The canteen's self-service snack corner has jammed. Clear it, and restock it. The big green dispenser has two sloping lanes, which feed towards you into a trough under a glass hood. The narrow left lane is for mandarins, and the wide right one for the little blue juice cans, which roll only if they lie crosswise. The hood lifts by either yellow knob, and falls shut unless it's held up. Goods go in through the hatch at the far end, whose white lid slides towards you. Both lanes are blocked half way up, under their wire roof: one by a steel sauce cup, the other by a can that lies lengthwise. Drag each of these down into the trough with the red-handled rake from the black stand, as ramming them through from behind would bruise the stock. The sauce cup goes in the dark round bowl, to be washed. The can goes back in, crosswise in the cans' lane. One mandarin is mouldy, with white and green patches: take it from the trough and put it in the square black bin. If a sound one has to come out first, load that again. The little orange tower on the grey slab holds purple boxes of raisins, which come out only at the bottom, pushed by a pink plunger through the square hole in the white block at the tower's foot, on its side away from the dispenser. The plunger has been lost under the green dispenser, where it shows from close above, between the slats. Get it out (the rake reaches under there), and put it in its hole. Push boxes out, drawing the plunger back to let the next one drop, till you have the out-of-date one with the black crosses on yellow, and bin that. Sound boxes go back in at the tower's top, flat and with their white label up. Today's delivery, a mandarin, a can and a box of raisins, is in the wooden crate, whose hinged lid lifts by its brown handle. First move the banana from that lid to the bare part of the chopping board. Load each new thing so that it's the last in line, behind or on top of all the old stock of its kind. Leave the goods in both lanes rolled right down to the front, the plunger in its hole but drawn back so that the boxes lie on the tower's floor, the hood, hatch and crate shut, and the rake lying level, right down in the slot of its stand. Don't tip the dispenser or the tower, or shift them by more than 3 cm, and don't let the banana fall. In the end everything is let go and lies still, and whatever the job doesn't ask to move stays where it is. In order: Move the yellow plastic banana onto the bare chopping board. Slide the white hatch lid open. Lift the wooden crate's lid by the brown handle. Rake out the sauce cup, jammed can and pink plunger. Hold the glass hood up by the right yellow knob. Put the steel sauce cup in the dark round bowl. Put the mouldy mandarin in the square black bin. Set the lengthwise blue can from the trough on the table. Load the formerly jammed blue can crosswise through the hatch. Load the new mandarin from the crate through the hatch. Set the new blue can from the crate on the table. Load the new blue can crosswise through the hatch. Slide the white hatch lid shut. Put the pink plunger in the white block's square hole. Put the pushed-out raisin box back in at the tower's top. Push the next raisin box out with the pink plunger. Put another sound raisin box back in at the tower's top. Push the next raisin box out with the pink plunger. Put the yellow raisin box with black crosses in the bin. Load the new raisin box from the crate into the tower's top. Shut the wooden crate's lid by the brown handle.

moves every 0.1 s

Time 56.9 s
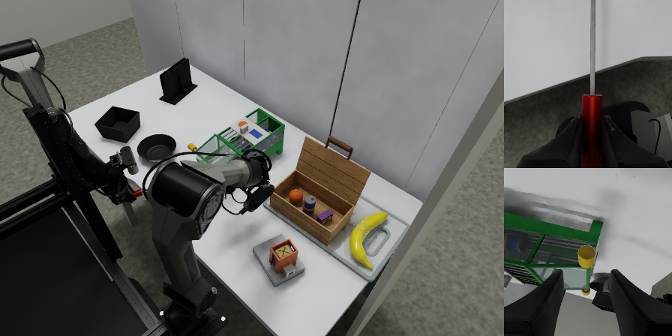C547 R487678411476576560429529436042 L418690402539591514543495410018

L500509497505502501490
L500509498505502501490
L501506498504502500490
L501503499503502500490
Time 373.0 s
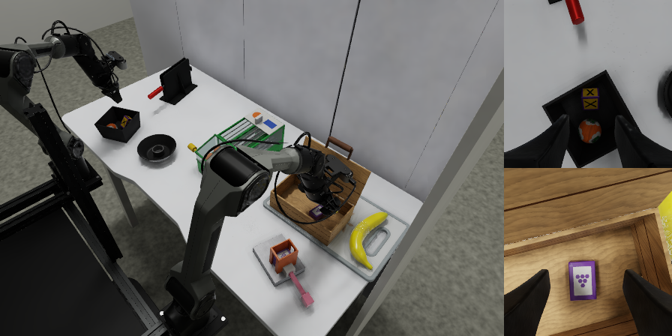C547 R551692398533592521556499417066 L385673496522596518567499426043

R498497500
R498497500
R498497500
R498497499
R498497499
R499497499
R499498500
R498498500
R498498500
R499498500
R499498499
R499498499
R499498500
R498498500
R497503500500499501495
R495509500500497501495
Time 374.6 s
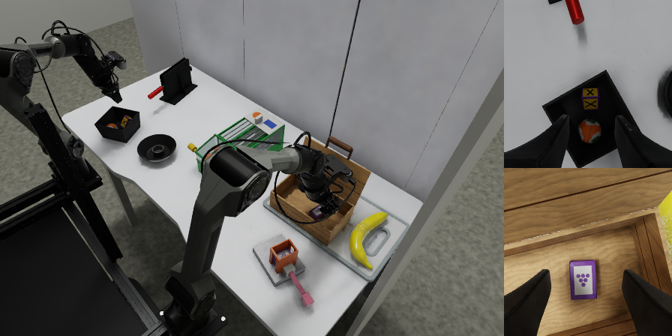C547 R551692399532592521556499417064 L385673496522596518567499426043

R495514499500497501492
R495517499500497501492
R495518499500498501492
R495518499500498501492
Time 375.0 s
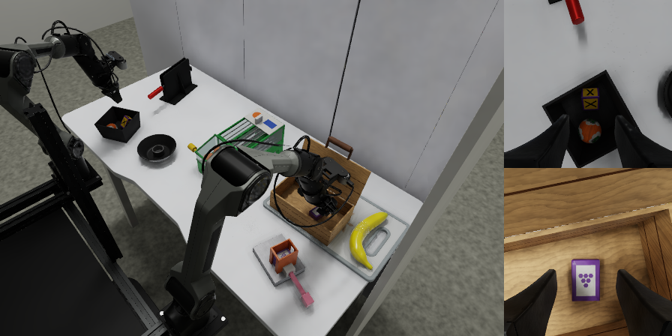C547 R550695399532592523559500419052 L385673496522596518567499426043

R496517499500498501492
R497513499500499501495
R497513499
R497513499
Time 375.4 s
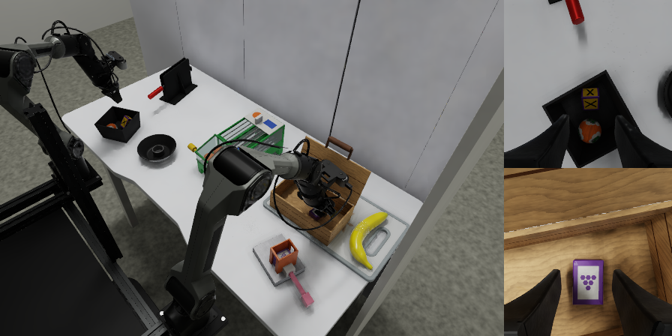C547 R549697399532592524560500420046 L385673496522596518567499426043

R497514498
R497512498
R497509497
R497507497
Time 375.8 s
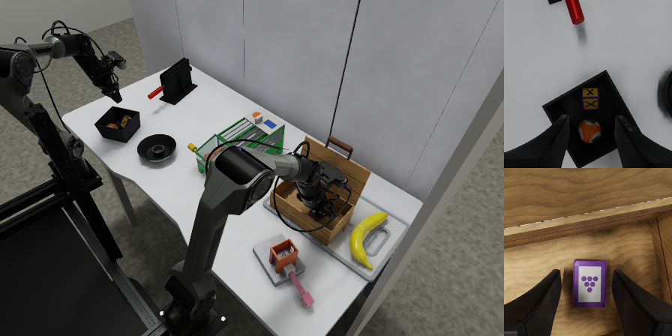C547 R549699399531592524560500420046 L385673496522596518567499426043

R498507497
R498506498
R498506498
R498506498
R498506497
R498506498
R498505498
R498505498
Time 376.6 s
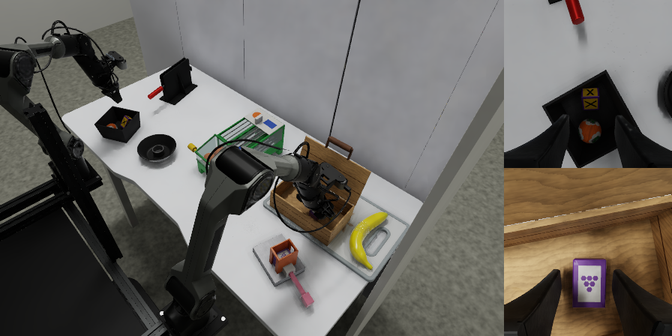C547 R549700399531592524560500420046 L385673496522596518567499426043

R498504498
R498504498
R498504498
R498504498
R498504498
R499503499
R499502499
hold
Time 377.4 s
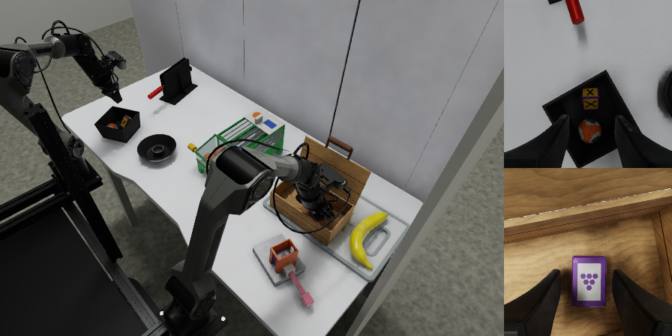C547 R549700399531592523560500420046 L385673496522596518567499426043

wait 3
R500500500500500500495
R500500500500500500495
R500500500500500500492
R500500500500500500492
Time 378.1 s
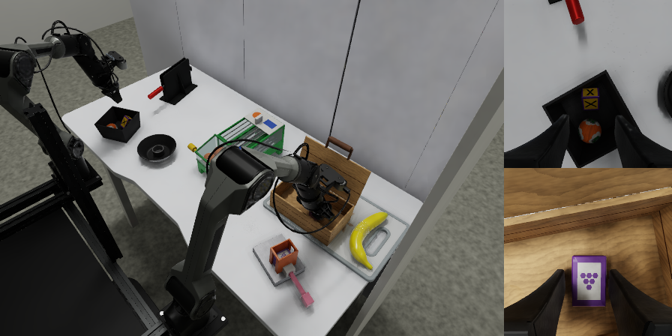C547 R549700399531592523560500420039 L385673496522596518567499426043

R500500500500500500492
R500500500500500500492
R500500500500500500492
R500500500500500500492
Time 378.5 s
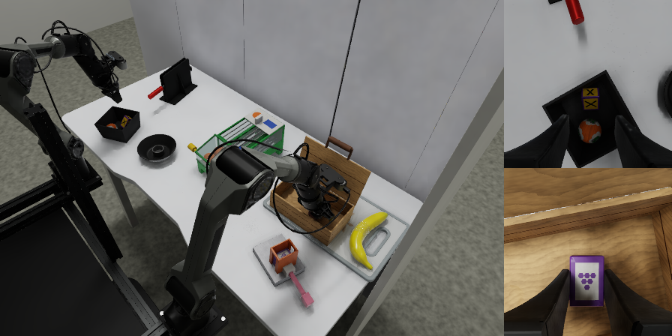C547 R549700399531592523560500420030 L385673496522596518567499426043

R500500500500500500495
R500500500500500500495
R500494500500500500506
R501487500
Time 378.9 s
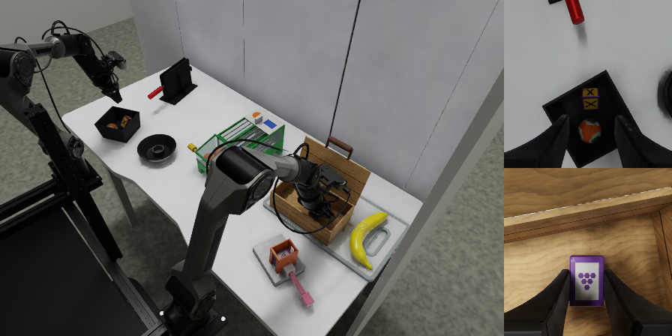C547 R548700398530592523560500420030 L385673496522596518567499426043

R501472500
R501456500
R497445496
R492443490502501499500
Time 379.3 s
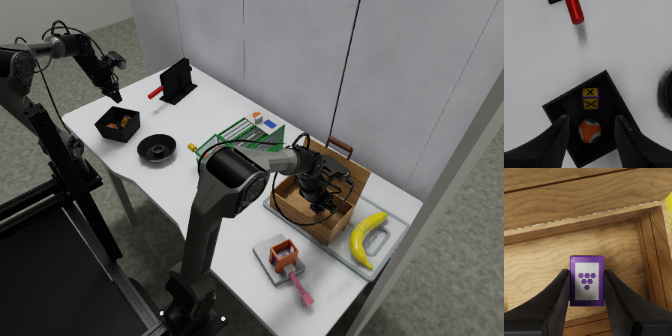C547 R548689397531593522560500420030 L385673496522596518567499426043

R484455480
R480466473502502499500
R478478471
R476487468500502501500
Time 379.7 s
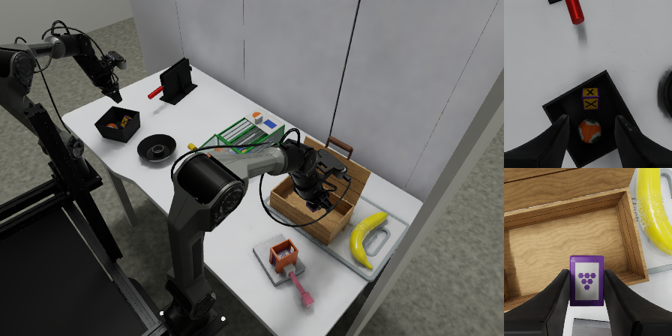C547 R543679389532592523558500419030 L385673496522596518567499426043

R475490466
R474492466500502501500
R474495466500503501500
R473497466500503501500
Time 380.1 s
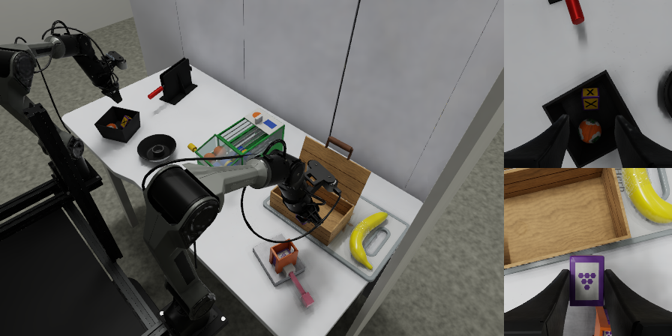C547 R535677378532592522556500417030 L385673496521596518567499426043

R474498466500504501500
R477499469500504501500
R480500474500504500500
R483501478500503500500
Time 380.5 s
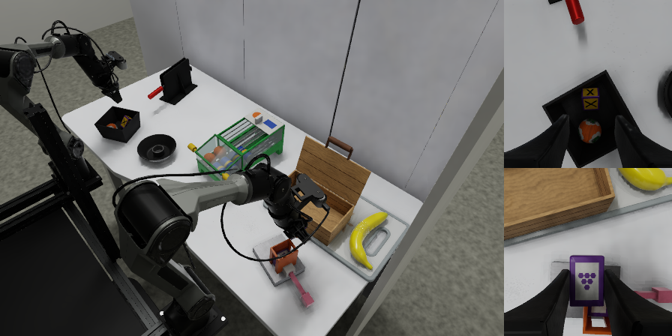C547 R527678368533592520553500415030 L385673496521596518567499426043

R486500482
R490499485500502500500
R493499489
R493499491
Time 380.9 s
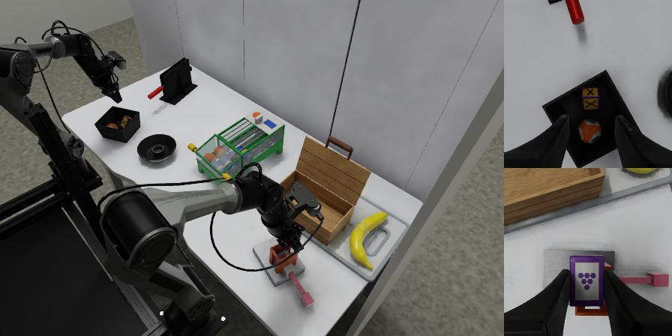C547 R524679363533592520551500414030 L385673496521596518567499426043

R493499492
R493499492500501500500
R493500492
R493500492
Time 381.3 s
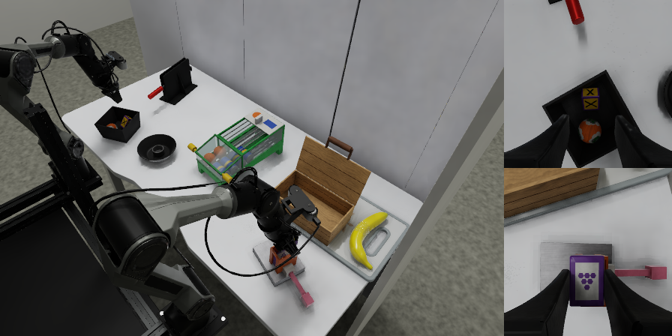C547 R523679361533592519550500414030 L385673496521596518567499426043

R495499494
R497498496
R498498498
R499498499
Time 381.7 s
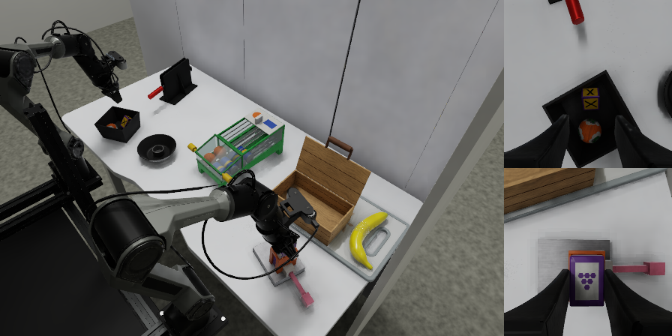C547 R522679360534592519550500413030 L385673496521596518567499426043

R499498499
R499498499
R498498500
R498498500
R498498500
R499498500
R499497500
R499497500
R498498500
R498498500
R498498500
R499497501
R499497501
R499498500
R499498500
R499498501
R499498500
R499498500
R499498500
R499498501
R499498501
R499498500
R499498500
R499498501
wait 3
R500500501
R500502501
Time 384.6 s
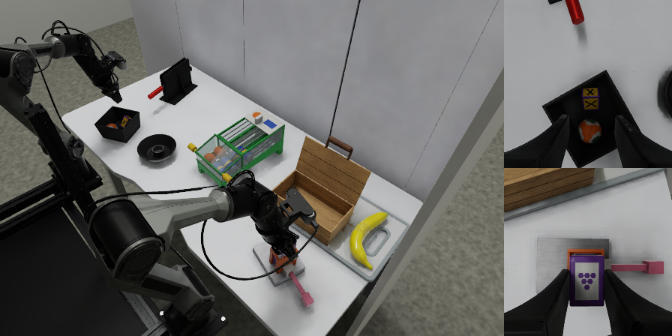C547 R522679359533592519550500413030 L385673496521596518567499426043

R501505501
R501507502
R501508502
R502509502
R502511501
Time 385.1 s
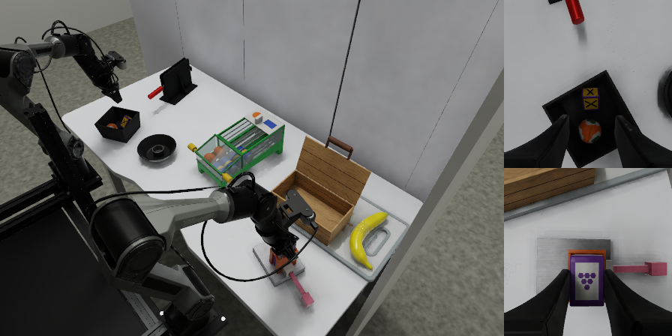C547 R522681360534592520550500413030 L385673496521596518567499426043

R501510501
R501509501
R501508500
R501506500
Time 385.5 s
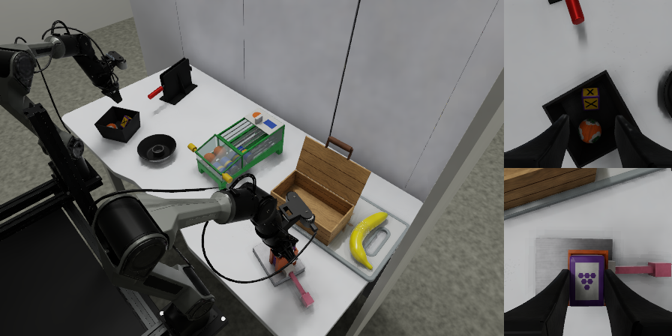C547 R521682360533592520550500413030 L385673496521596518567499426043

R501505500
R501504500
R502504500
R501504500
R501504500
R501503500
R501503500
R501503500
R501503500
R501503500
R501503500
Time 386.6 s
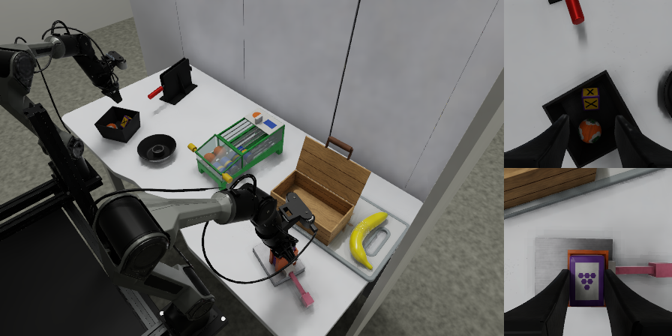C547 R522683360534592520550500413030 L385673496521596518567499426043

R501503500
R501502500
R501502500
R501502500
R501502500
R501502500
R501502501
R501502501
hold
R501501500
hold
R501502500
R501503500
R501503500
R501502500
R501502500501501500514
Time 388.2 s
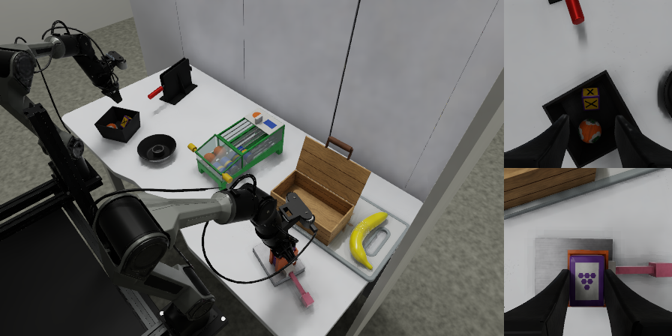C547 R522683360533592520550500413032 L385673496521596518567499426043

R501502500500501500514
R500502500500501500509
hold
hold
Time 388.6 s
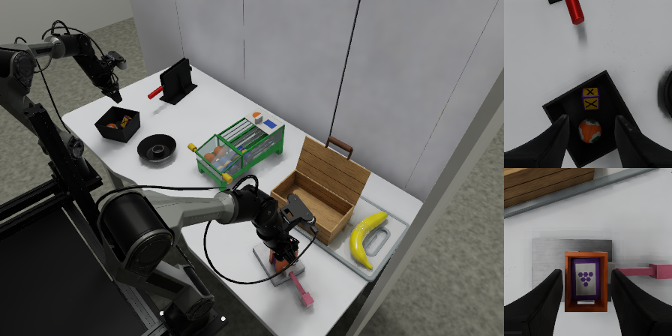C547 R522685360534592519549500413043 L385673496521596518567499426043

R499498499
R499498499
R499493500
R499488500
R501477501
R503466502
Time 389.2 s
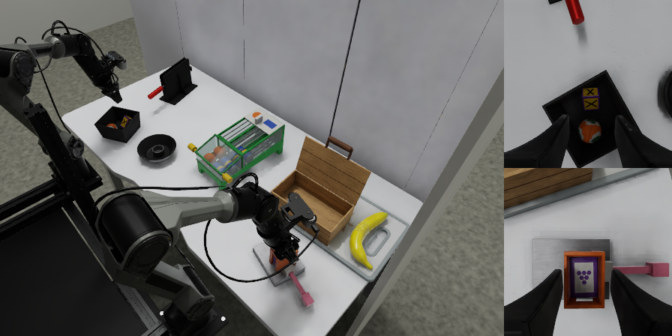C547 R523682359533593518549499413043 L385673496521596518567499426043

R503466503501500500506
R501471502501500500506
R498482501
R498488500
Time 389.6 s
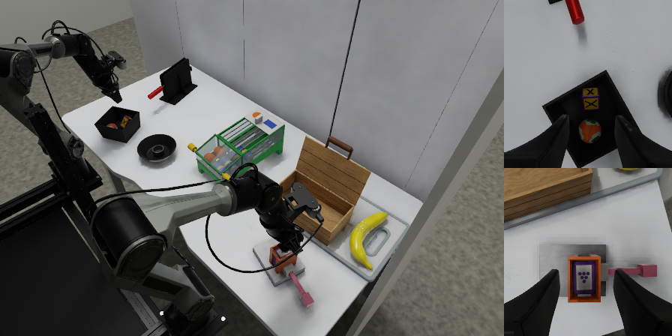C547 R524675360534592518549499413049 L385673496521596518567499426043

R498492500
R498492501
R498493502
R498493501
R499493501
R499493501
R499492501
R499493502
R499493502
R498493501
R499493501
R501490506504502500495
R504488511506505500495
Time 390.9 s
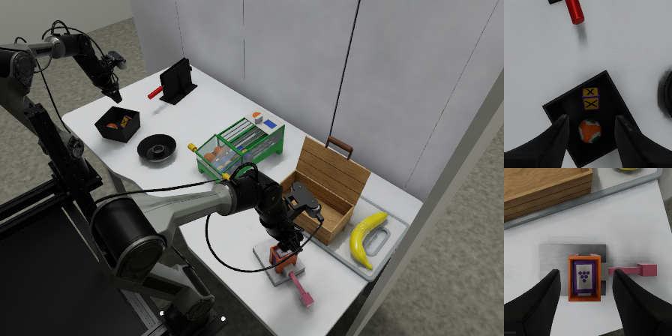C547 R524674361534592518548500413046 L385673496521596518567499426043

R510483521511510500495
R515482528514515501495
R518480534517517501495
R519479538518518502495
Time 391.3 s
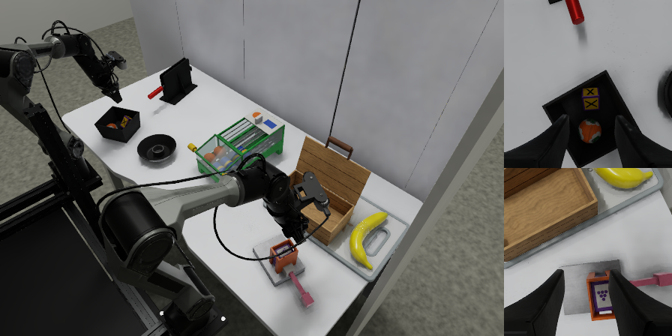C547 R529670368536590525534512407039 L385673496521596518567499426043

R519478538519518502495
R519478538519519503500
R518479537519518503500
R518478538519518504500
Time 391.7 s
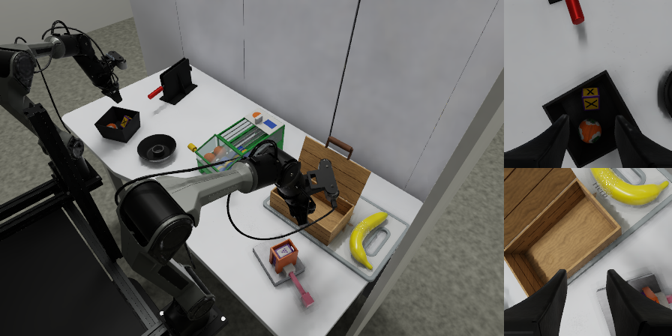C547 R536665380540585533513530406035 L385673496521596518567499426043

R518478538519518504500
R518477538519517504500
R518478537520517505500
R518477536520517505500
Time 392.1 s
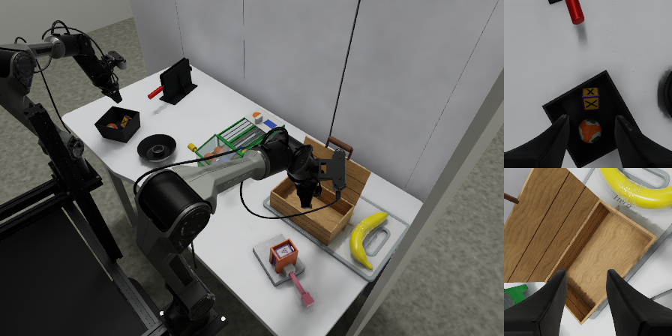C547 R542660391544580540493548412035 L385673496521596518567499426043

R518477536520516506500
R517477537520516506500
R516477536520515506500
R514478533519514506500
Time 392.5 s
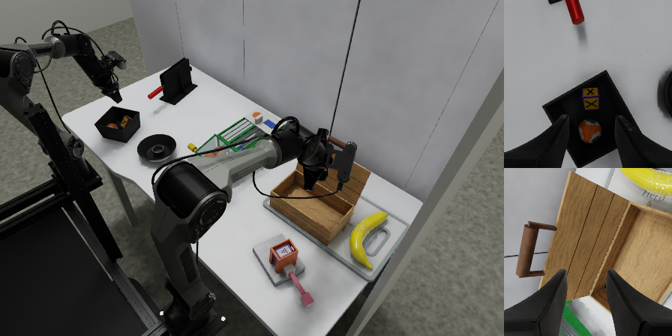C547 R548656400546576546476561425035 L385673496521596518567499426043

R511481525515510505500
R508483521513508504500
R507484519511507504500
R506485518510506503500
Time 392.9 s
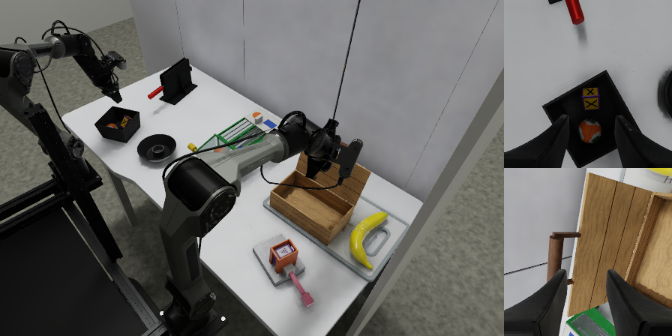C547 R552652408548571551463569438035 L385673496521596518567499426043

R505486516509505502500
R503487514508504502500
R502488511507502501500
R501488510506502501500
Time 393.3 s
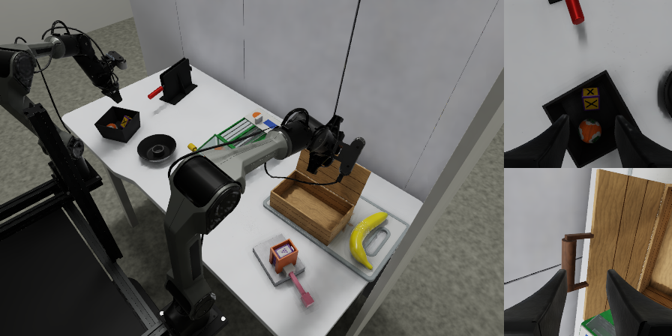C547 R554651411549569553459572444035 L385673496521596518567499426043

R501487510506502501500
R502487511507503502500
R502488510506502501500
R500489508505501501500
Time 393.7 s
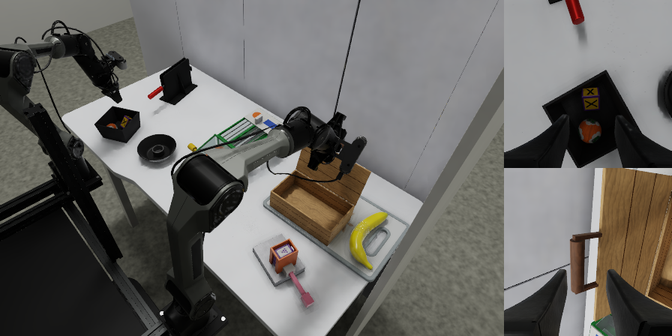C547 R555650413549568554456573448035 L385673496521596518567499426043

R499490506503500500500
R498490505
R498491504
R498491504
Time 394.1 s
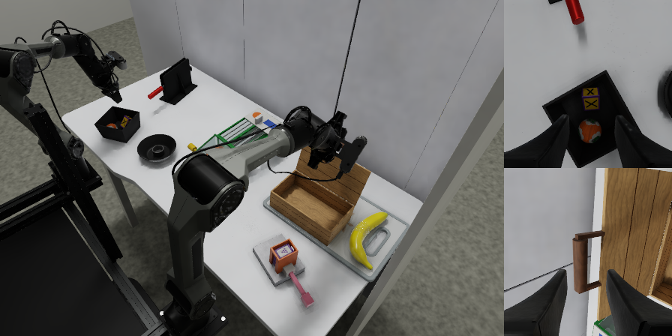C547 R555650413549568554455574449035 L385673496521596518567499426043

R498492503
R498492503
R498492503
R498492503
R498492503
R498492503
R497492503
R497493503
R498495502
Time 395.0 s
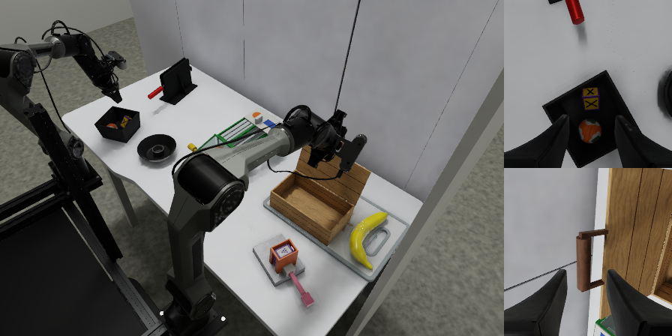C547 R555649414550567555456574450035 L385673496521596518567499426043

R498495501
R498496500
R498496500
R498496500
R498496500
R498496500
R498496500
R498496500
R499497500
R499497500
R499497500
R499498500
R499498500
R499498500
R500498500
R500498500
R500498500
R500498499
R500498499
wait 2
R502501502
R504504505
